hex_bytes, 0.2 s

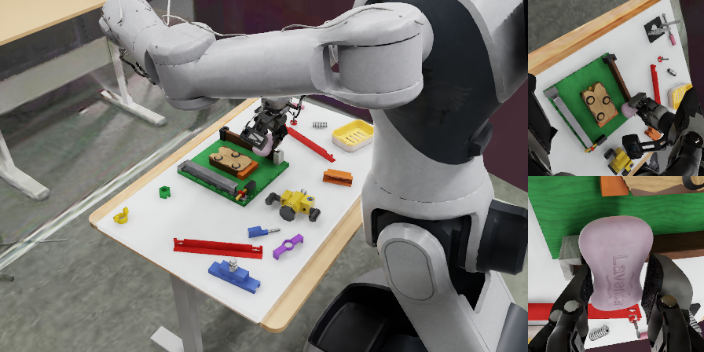R 12 818 1131, -13 99 10, -80 -16 57, 45. L -236 570 1134, 14 72 68, 77 -51 38, 108. Camera 883, 0 64 77, 100 0 0

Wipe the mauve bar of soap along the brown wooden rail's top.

7F989E80F800800800FF7800800800800800800185
